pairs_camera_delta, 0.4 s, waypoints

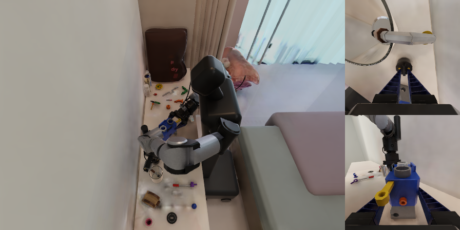R -9 70 1227, -66 59 -46, -75 -52 40, 76. L -110 275 1144, 0 60 80, -95 -24 18, 20. Camera 1118, 0 -61 -79

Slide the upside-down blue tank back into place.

R: position x=+0 y=+0 z=+0 rotation rx=+0.3 ry=+0.6 rz=-0.2 grip=-41 | L: position x=+1 y=-19 z=-23 rotation rx=+0.3 ry=+0.4 rz=+0.4 grip=+1
